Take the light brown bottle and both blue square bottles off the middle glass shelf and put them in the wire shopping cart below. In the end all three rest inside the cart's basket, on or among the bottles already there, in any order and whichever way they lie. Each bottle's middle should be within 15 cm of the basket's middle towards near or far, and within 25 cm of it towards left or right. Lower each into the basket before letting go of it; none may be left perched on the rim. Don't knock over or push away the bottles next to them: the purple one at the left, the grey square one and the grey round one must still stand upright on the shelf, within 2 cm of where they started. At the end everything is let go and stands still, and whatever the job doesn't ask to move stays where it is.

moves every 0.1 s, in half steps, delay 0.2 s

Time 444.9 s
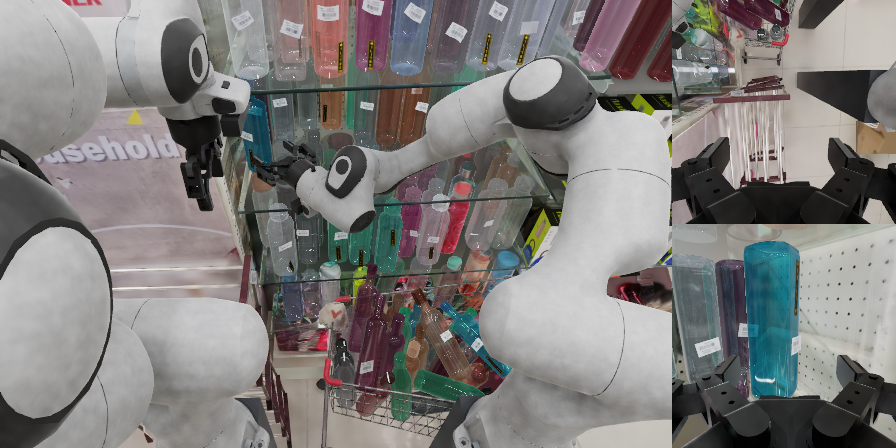C547 R455663465434501575425501434085e580591383 L444626383501600494500494400085e446536270

R507502509
hold
R497496496
R497494494
R497494496
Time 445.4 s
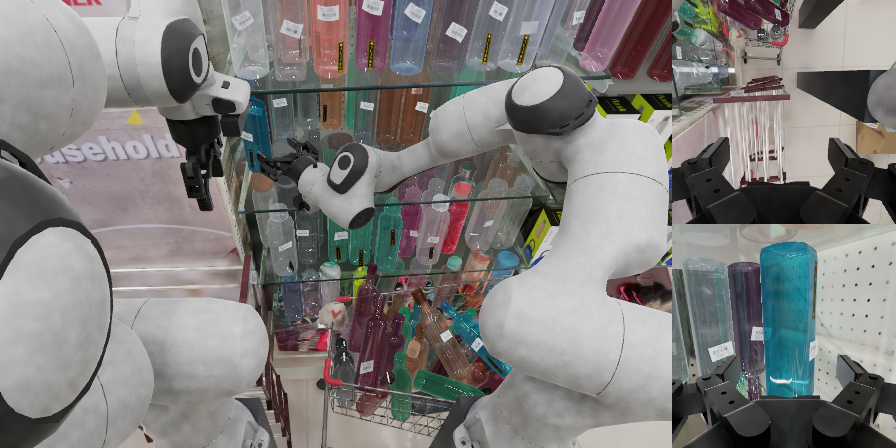C547 R457664469436501577423499436085e582595384 L444626383501600494500494400085e446536270

R499496496
R499498496
R499498496
R499498496
R499498496
R501498496
R501498496
R501498496
R499498496
R501498496
R501498496
R499498496
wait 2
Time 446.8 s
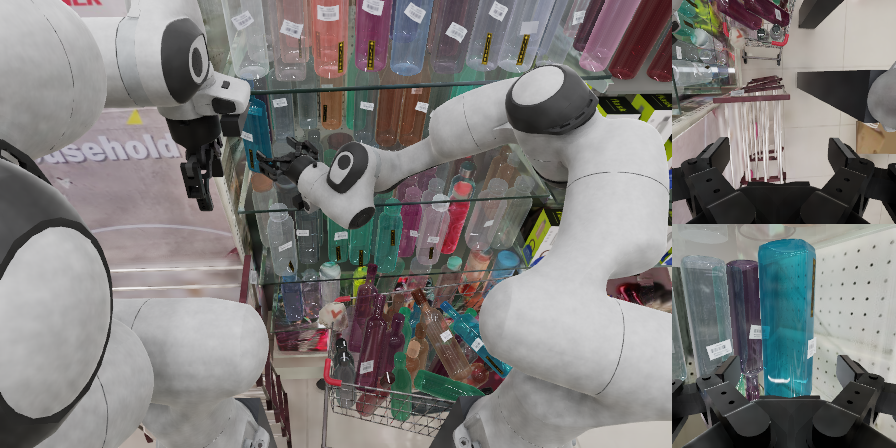C547 R457663469436501577423500436085e582594384 L444626383501600494500494400085e446536270

hold
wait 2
R485502520
R469504538
R450506563
R436510581
